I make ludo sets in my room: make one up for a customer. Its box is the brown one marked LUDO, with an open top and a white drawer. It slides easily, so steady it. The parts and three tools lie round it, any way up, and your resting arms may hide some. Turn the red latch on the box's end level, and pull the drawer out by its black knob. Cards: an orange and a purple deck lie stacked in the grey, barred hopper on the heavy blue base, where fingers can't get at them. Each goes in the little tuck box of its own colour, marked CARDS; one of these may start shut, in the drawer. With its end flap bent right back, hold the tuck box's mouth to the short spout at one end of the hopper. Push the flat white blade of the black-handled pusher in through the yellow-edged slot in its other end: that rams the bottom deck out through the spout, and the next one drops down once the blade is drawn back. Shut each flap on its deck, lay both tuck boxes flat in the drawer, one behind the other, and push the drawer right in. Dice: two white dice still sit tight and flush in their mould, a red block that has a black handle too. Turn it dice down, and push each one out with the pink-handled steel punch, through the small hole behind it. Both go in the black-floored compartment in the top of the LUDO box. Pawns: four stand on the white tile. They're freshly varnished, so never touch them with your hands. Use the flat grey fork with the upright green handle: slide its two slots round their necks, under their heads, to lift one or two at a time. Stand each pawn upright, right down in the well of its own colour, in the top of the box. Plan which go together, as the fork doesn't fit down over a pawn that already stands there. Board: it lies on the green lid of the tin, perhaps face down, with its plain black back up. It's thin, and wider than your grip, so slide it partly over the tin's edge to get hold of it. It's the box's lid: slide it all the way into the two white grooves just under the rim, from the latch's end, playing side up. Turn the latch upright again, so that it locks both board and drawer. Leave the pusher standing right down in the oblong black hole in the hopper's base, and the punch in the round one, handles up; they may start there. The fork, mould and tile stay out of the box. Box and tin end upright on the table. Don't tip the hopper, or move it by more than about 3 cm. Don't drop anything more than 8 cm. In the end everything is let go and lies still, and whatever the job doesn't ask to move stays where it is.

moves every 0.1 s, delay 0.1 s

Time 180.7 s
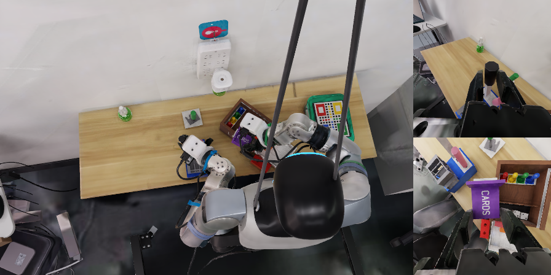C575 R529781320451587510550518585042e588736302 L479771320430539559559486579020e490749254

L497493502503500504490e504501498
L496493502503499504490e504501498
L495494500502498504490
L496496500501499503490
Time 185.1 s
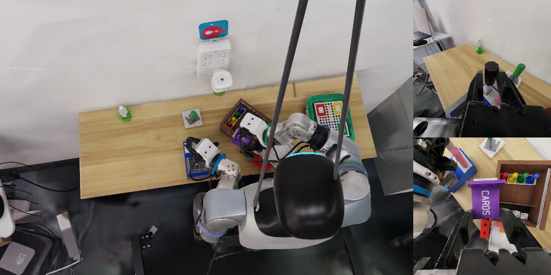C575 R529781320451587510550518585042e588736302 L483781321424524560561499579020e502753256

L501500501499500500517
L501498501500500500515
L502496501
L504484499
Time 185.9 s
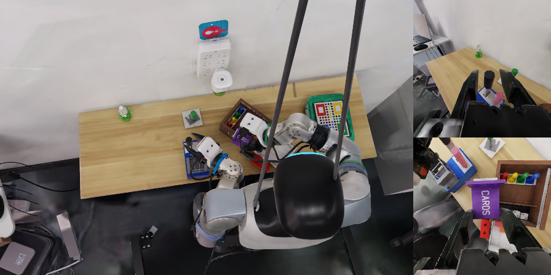C575 R529781320451587510550518585042e588736302 L486772320430523568570502571036e497750251

L533495499498542500500e470480474
L534497498498543501500
L534497497498543501500
L532499495498536499500
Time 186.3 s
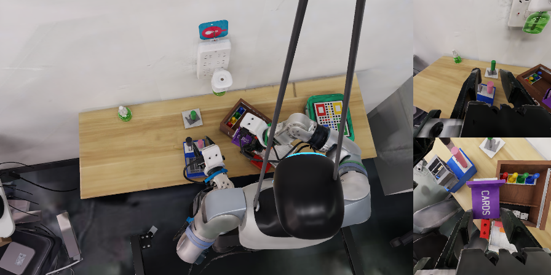C575 R529781320451587510550518585042e588736302 L495771319467524591594506533036e487744244

L527500494498529499500
L524501494498524499500
L522502493498522500500
L523503491498522500500
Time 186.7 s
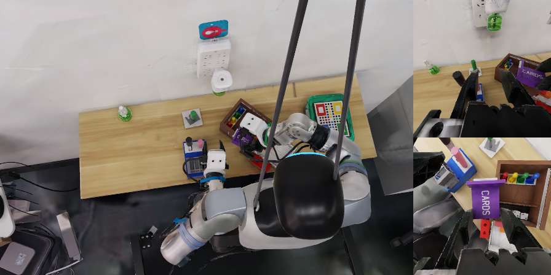C575 R529781320451587510550518585042e588736302 L504771318501526597600508496036e479739244

L523504491498522500500
L523505490498522501500
L523504490498522501500
L523504490498521501500
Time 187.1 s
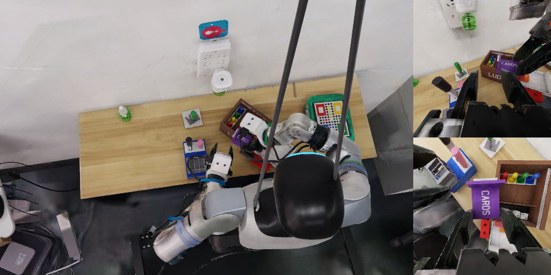C575 R529781320451587510550518585042e588736302 L513772315530528591594508466036e475736246

L522504491498520501500
L513503494499512501500
L505502496499505501500
L500501498
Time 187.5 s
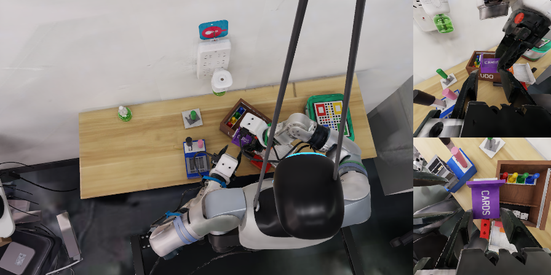C575 R529781320451587510550518585042e588736302 L519773313545529585587508451036e473735248

hold
hold
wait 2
L500500503499500499464
L501500507499501499464
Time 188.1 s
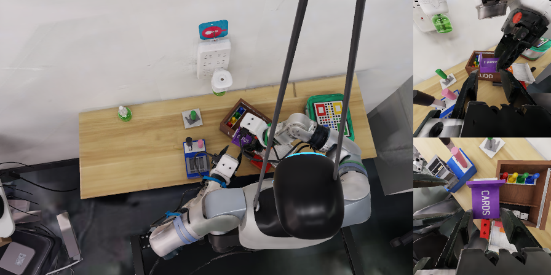C575 R529781320451587510550518585042e588736302 L519773312546529584586508450023e473735249

L502501510499501499478
L503501512
L504503512
L505504512
